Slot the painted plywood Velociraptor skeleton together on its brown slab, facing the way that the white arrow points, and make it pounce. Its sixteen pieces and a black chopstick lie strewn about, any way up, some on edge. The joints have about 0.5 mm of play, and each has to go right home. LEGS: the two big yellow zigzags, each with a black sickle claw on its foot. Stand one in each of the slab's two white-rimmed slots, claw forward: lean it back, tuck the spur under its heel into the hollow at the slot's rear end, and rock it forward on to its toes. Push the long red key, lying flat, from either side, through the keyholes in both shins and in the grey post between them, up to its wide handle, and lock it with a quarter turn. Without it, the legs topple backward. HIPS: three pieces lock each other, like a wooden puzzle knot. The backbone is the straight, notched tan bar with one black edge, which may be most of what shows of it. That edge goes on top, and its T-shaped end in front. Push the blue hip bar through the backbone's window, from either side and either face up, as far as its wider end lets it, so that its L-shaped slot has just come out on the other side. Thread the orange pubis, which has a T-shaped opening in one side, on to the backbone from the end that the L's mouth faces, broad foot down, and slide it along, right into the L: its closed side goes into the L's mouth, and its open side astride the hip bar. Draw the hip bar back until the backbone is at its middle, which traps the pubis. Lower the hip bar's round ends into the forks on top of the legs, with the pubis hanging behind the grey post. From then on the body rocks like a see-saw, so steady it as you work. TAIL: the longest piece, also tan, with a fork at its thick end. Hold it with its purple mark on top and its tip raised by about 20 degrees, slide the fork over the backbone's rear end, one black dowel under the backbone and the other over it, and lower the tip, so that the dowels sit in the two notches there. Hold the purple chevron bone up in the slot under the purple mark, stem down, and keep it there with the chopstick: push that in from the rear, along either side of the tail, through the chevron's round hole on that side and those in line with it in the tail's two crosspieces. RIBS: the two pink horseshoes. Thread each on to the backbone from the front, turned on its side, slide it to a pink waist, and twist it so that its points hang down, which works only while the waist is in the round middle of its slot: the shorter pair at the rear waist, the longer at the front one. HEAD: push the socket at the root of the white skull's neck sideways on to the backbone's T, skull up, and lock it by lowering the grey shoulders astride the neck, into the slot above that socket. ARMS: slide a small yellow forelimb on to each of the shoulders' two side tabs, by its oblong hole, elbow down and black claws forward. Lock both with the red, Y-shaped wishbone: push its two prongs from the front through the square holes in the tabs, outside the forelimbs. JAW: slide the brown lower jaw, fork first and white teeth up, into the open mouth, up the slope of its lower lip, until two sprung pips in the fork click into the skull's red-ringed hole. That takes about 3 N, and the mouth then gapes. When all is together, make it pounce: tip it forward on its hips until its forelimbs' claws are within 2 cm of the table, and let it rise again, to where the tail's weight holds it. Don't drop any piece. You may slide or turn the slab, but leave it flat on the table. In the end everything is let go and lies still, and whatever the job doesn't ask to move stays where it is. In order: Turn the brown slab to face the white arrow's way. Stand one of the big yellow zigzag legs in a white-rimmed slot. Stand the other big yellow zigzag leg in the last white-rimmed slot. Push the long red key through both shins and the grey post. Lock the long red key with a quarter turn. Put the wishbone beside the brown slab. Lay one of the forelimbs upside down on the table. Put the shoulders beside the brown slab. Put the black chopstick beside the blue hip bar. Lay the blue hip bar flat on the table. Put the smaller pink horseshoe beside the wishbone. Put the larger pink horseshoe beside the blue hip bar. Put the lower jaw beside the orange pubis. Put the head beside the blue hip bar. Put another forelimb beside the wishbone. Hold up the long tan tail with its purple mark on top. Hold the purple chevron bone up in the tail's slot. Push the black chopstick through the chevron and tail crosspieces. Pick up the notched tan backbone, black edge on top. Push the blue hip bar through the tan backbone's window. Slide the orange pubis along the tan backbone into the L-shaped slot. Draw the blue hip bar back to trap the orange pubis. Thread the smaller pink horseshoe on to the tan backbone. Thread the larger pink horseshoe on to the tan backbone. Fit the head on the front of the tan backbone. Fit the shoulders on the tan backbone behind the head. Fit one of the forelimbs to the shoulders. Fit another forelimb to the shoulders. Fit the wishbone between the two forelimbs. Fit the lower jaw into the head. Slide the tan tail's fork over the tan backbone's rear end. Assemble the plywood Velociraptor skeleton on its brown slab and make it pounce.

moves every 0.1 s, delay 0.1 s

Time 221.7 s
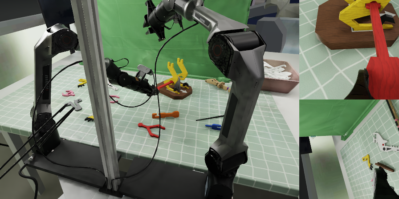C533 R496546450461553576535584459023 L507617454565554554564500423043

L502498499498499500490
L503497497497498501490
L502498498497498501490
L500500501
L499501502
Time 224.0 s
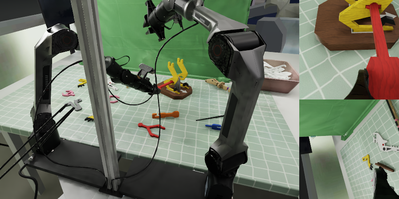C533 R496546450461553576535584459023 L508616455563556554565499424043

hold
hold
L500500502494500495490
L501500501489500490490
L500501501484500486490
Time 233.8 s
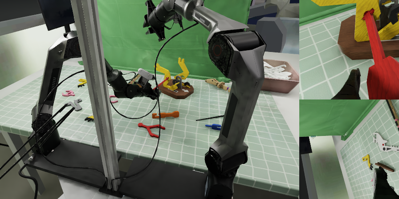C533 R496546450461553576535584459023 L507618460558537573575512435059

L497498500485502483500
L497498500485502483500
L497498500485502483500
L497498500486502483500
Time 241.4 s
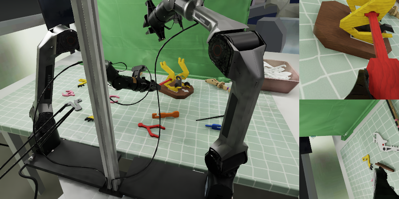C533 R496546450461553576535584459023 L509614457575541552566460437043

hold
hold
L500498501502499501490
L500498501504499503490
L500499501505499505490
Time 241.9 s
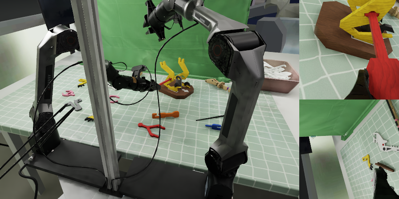C533 R496546450461553576535584459023 L508614457574542553567460437043

L502499499506500506490
L503500497507501507490
L505500496509500508490
L505501495509500509490
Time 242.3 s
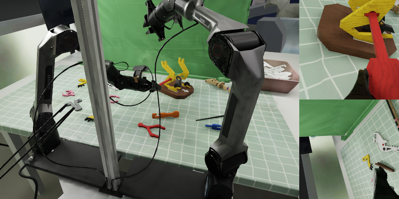C533 R496546450461553576535584459023 L509614457571543555569469435043

L504500497506500506490
L503500499504500503490
hold
hold
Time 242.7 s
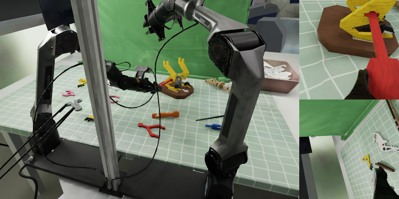C533 R496546450461553576535584459023 L510614456569544558571478433043

hold
hold
L503500499503500502490
L504501497505500505490
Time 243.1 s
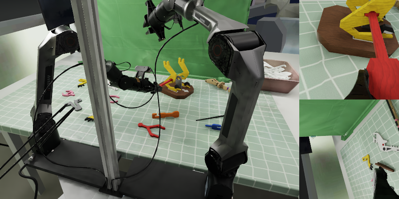C533 R496546450461553576535584459023 L510614456568544558571478433043

L505502496507500507490
L506502495508500507490
L506503495508500508490
L506503494509500509490
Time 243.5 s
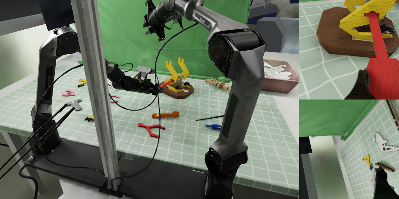C533 R496546450461553576535584459023 L511615455565545561572488432043

L505503496507500507490
L503502497505500505490
hold
hold
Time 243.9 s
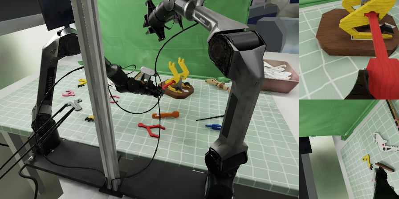C533 R496546450461553576535584459023 L513616454562545564573499431043

hold
hold
L501500501
L502499503499500499490
L504499505
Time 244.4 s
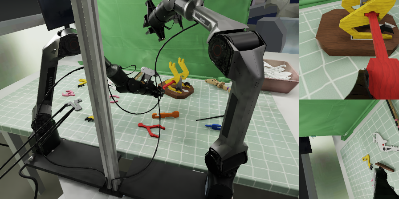C533 R496546450461553576535584459023 L513616454562545565573499431043

L505500507
L506499507
L506499507
L506499507
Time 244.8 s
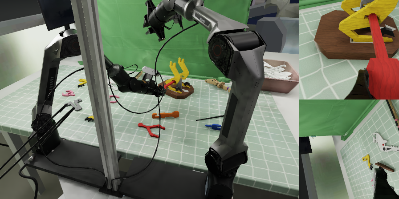C533 R496546450461553576535584459023 L515616455562544565573498432043

L506499507
L505499507
L505500506
L505500506
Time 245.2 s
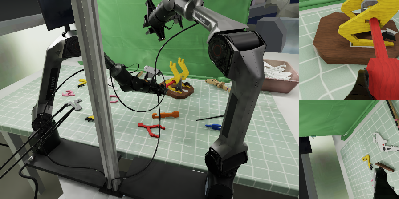C533 R496546450461553576535584459023 L517616457562544565573498432043

L505499506
L505499506
L504499505
L505499506
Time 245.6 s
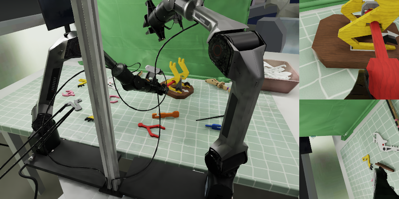C533 R496546450461553576535584459023 L518616459562544565573498432043

L505499506
L503499504
L501500502
hold
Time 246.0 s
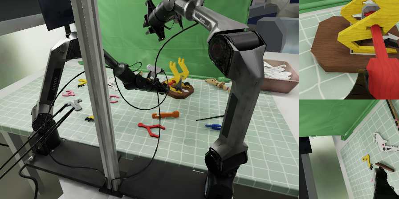C533 R496546450461553576535584459023 L519616460562545565573498432043

hold
L502499503
L504499505
L505499505
L505499506
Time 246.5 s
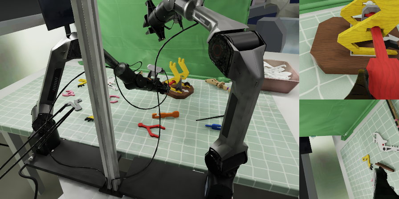C533 R496546450461553576535584459023 L520616461562545565573498432043

L505500506
L504500505
L504500505
L505499506
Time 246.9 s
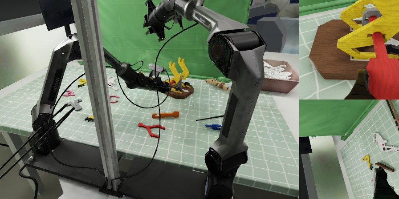C533 R496546450461553576535584459023 L522616463562544565573498432043

L504500505
L504500504
L504500504
L505500505
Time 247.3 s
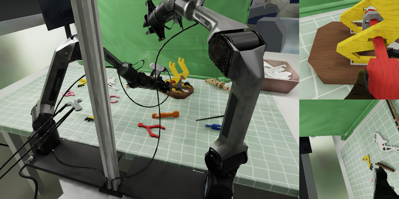C533 R496546450461553576535584459023 L523616465562544565573498432043

L505500505
L504499505
L504499505
L505500505
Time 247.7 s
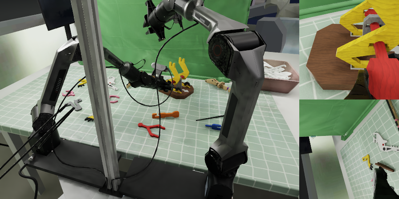C533 R496546450461553576535584459023 L525616466562545565573498432043

L505500506
L503500504
L502500502
hold
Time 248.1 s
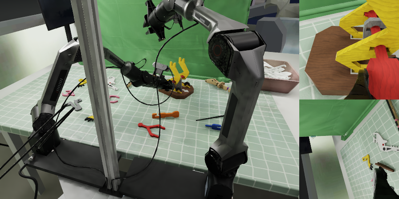C533 R496546450461553576535584459023 L526616468562545565573498432043

hold
hold
hold
L501500502
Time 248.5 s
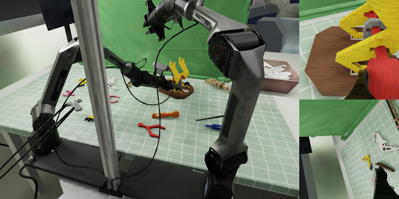C533 R496546450461553576535584459023 L527616468562545565573498432043

L503500503
L504500504
L504499505
L504499505
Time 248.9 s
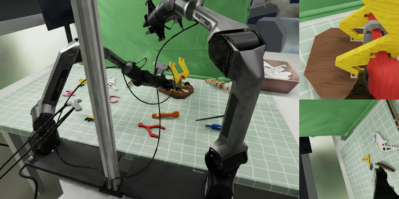C533 R496546450461553576535584459023 L527616469562545564573498431043

L504500505
L503500503
hold
hold
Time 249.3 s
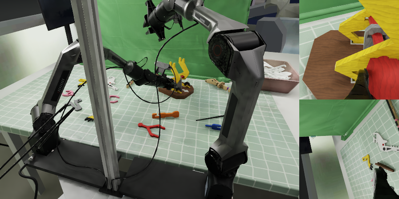C533 R496546450461553576535584459023 L529616471562545564573498431043

hold
hold
L500500500495500495490
L500500499490500489490
L500500499486500484490
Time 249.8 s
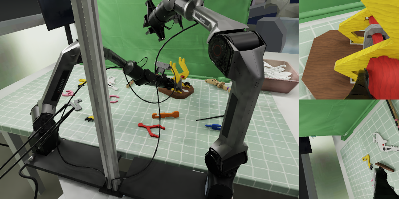C533 R496546450461553576535584459023 L529616471563545563573494432043

L499500499485501483490
L499500498484501483490
L499499498483501482490
L499500498484501483490
